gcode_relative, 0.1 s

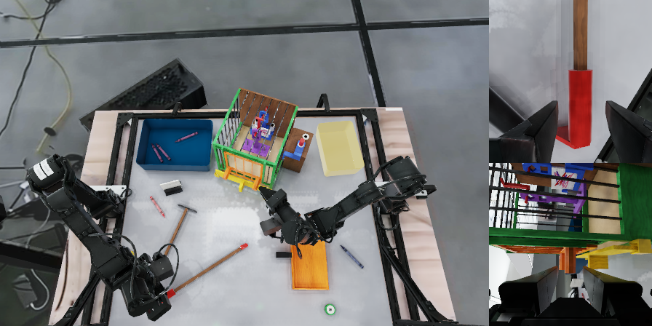R 18 -51 127, 76 63 -16, -6 -17 -98, 33. L -266 253 58, -26 -29 -92, -76 -52 38, 35. Camera -277 -1 1026, 40 1 -92, -1 -100 -1

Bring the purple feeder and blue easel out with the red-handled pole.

T1 G91 G1 X0.0 Y0.0 Z0.0 A0.0 B0.0 C0.0 S33.7
T2 G91 G1 X-1.8 Y-2.1 Z-6.4 A0.0 B0.0 C0.0 S36.5
